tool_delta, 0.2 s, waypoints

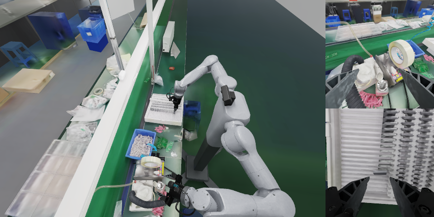R 112 998 804, -11 98 -15, 10 17 98, 39. L -3 828 161, -70 60 38, 47 -1 88, 78. Camera 1117, 0 77 63, 100 0 0

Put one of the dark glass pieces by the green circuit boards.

R498501504500500500501
